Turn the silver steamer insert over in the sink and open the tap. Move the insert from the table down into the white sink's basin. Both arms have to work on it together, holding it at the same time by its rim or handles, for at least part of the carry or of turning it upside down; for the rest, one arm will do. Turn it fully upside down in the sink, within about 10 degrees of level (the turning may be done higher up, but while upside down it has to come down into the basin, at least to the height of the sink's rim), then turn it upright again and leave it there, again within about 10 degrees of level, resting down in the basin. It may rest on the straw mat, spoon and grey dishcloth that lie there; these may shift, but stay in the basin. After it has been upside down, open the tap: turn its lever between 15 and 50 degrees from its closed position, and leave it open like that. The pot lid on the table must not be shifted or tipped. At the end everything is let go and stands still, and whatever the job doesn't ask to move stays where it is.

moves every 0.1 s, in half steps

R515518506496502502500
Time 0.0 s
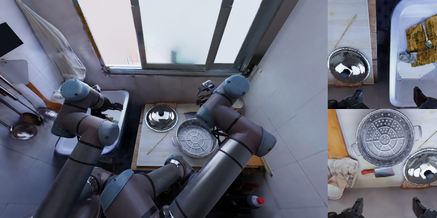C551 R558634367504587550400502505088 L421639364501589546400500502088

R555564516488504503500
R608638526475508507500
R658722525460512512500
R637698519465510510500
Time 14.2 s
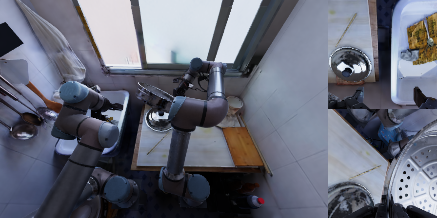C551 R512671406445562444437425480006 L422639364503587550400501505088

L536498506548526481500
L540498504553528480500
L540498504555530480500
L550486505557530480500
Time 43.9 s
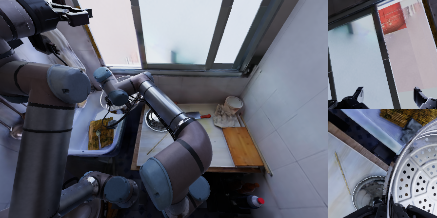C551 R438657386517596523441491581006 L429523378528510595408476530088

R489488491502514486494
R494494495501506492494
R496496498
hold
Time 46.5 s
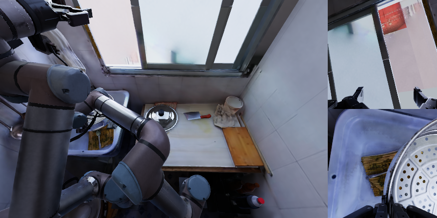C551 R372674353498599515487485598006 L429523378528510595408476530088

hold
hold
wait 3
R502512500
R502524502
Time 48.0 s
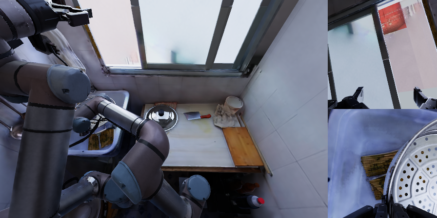C551 R372683352498599515488485598006 L429523378528510595408476530088

R502548502
R502546502
R502548502
R500548502
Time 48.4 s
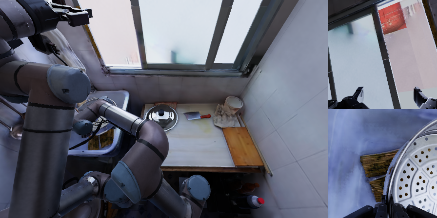C551 R372690353498599515488485598006 L429523378528510595408476530088

R500546502
R500546502
R500548500
R500546500
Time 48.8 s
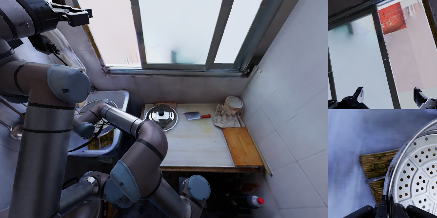C551 R372695353498599515488485598006 L429523378528510595408476530088

R500548500
R500548500
R500546500
R502546500
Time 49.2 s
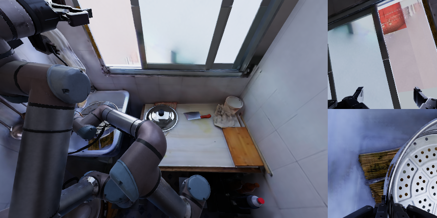C551 R372701353498599515488485598006 L429523378528510595408476530088

R502548500
R500546502
R500544502
R500542502
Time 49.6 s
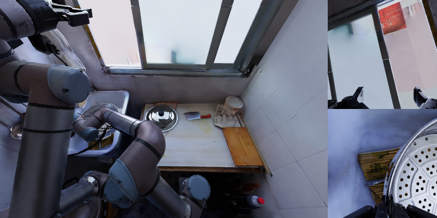C551 R372706353498599515488485598006 L429523378528510595408476530088

R500540502
R500536500
R502534500
R502530500
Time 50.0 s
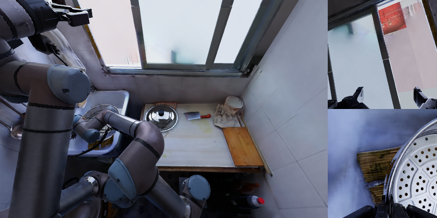C551 R372710353498599515488485598006 L429523378528510595408476530088

R502528500
R500526502
R500524502
R500520502
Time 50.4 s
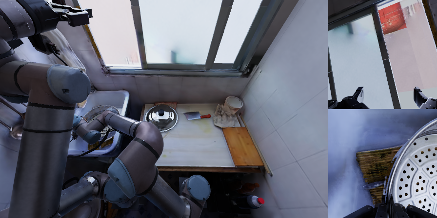C551 R372713353498599515488485598006 L429523378528510595408476530088

R500518502
R500516500
R500514500
R502514500
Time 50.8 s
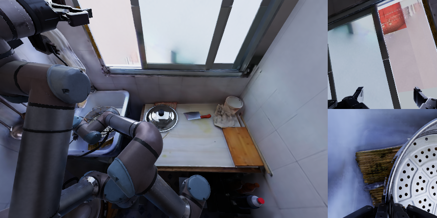C551 R372715353498599515488485598006 L429523378528510595408476530088

R502512500
R502512500
R500510502
R500510502
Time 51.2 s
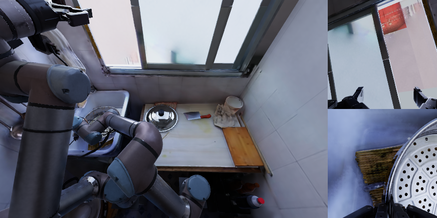C551 R372716352498599515488485598006 L429523378528510595408476530088

R500510502
R500510502
R500510500
R500510500
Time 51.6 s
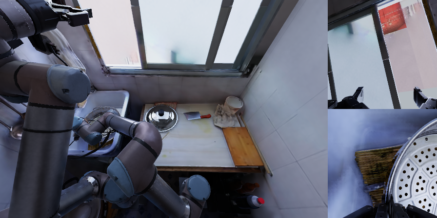C551 R372717353498599515488485598006 L429523378528510595408476530088

R502510500
R502510500
R502510500
R500508502
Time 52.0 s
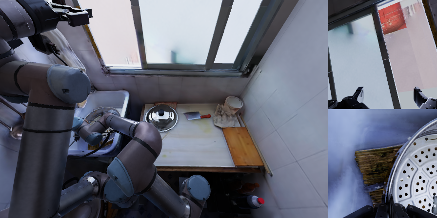C551 R372718353498599515488485598006 L429523378528510595408476530088

R500508502
R500506502
R500504500
hold
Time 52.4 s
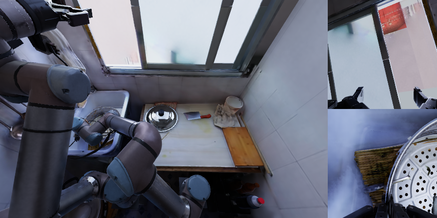C551 R372719353498599515488485598006 L429523378528510595408476530088

hold
hold
R502502500500500498540
R502500500500500498540
R502500500500500498540
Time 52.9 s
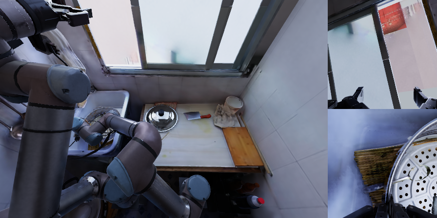C551 R372719353498599515488485598013 L429523378528510595408476530088

R500500500500500500540
R500486500500500500526
R500474500500500500511
R500444500
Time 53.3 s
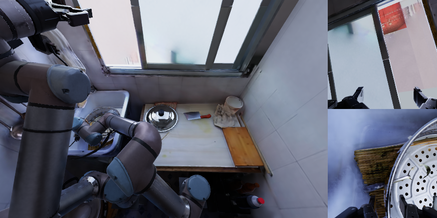C551 R372719353499599515488485598046 L429523378528510595408476530088

R498414500
R495378510501506508500
R492354517500514514500
R487342531502526522460
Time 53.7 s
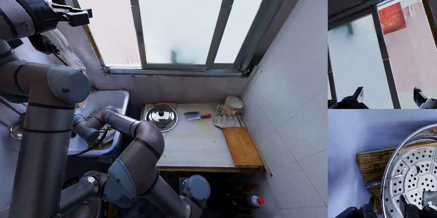C551 R372706353497599515490485598046 L429523378528510595408476530088

R485338543501536530460
R483346548502542534460
R480352554502546538490
R480362556502548538470
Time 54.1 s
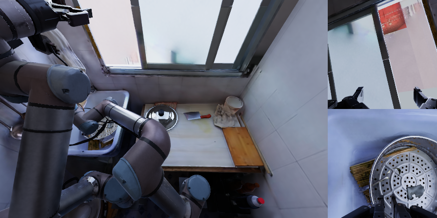C551 R370689359487598517508484598011 L429523378528510595408476530088

R478366558502550540485
R477370560502550540494
R477372560502550540494
R475372564502550540500
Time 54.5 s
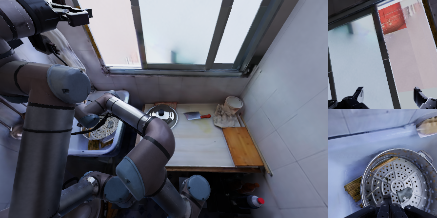C551 R367674366475595522530486594000 L429523378528510595408476530088

R473370565502550540500
R468366571502550540500
R466362575501550542500
R457358584502546538500
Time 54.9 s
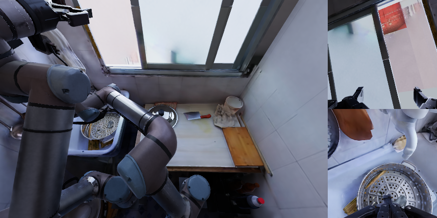C551 R363658374465589528551492586000 L429523378528510595408476530088

R450358591502544536500
R439364600501538530500
R434366603501534526500
R449398581502524518500
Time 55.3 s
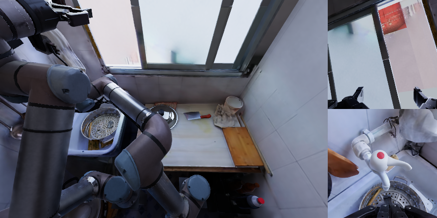C551 R356642385459584535565500576000 L429523378528510595408476530088

R466432557501516512500
R480462532501508508500
R492480517500504504500
R497490508
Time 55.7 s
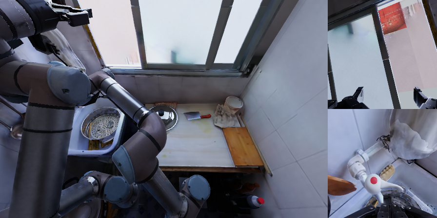C551 R353635391458582538569502573000 L429523378528510595408476530088

R500496504
hold
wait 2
R495500508
R492500515
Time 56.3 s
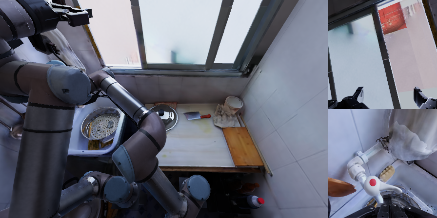C551 R352635391457582538569503572000 L429523378528510595408476530088

R489500525
R491500531
R490500535
R488502537
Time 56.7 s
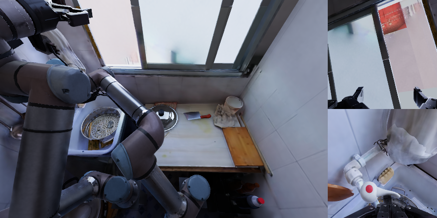C551 R351635395457582537569503572000 L429523378528510595408476530088

R486500537
R484500536
R487500527
R492500519
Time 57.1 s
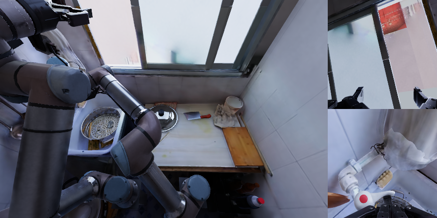C551 R349635399457582538569503572000 L429523378528510595408476530088

R516480500
R538460484
R559442472
R573424462
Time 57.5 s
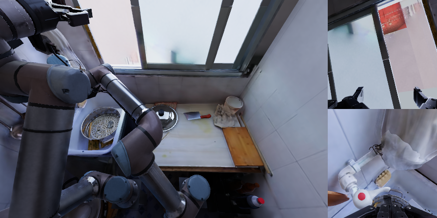C551 R353632398457582537569503572000 L429523378528510595408476530088

R581418457
R583416455
R566434465
R545454475
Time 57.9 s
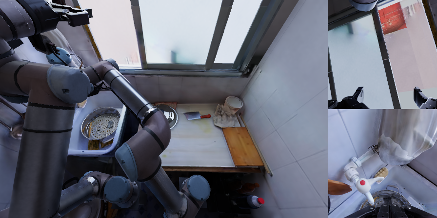C551 R362623394457582537569503572000 L429523378528510595408476530088

R526472485
R513484491
R507490495
R504494496
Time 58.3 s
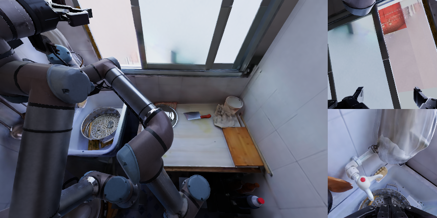C551 R364620392457582537569503572000 L429523378528510595408476530088

R502496498
hold
hold
hold
hold
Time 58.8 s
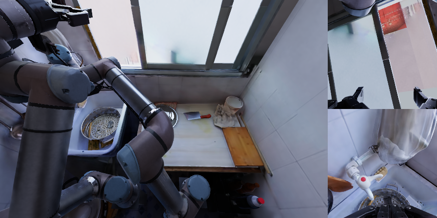C551 R364620392457582538569502573000 L429523378528510595408476530088

R500500500500500500540
R500500500500500500540
R500500500500500500540
R500500500500500500540
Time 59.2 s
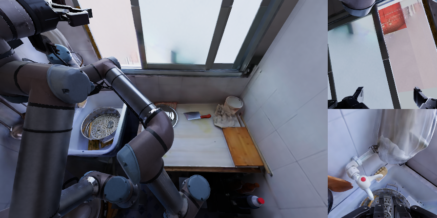C551 R364620392457582538569502573023 L429523378528510595408476530088

R500500500500500500540
R500500500500500500540
R500500500500500500540
R500500500500500500540
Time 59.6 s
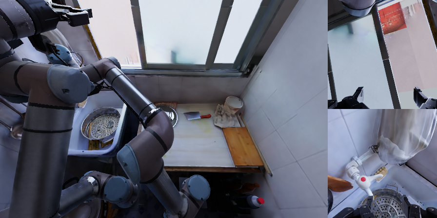C551 R364620392457582538569502573062 L429523378528510595408476530088

R500500500500500500533
R500500500500500500518
R500500500500500500508
R500500500500500500507
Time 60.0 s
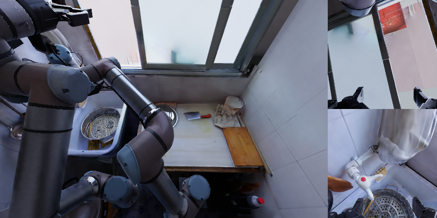C551 R364620392457582538569502573087 L429523378528510595408476530088

hold
hold
hold
hold
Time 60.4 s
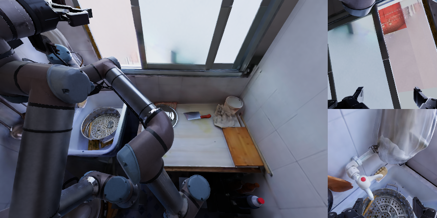C551 R364620392457582538569502573088 L429523378528510595408476530088

hold
hold
hold
hold
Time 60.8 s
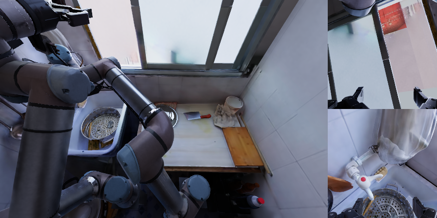C551 R364620392457582538569502573088 L429523378528510595408476530088

hold
hold
hold
hold
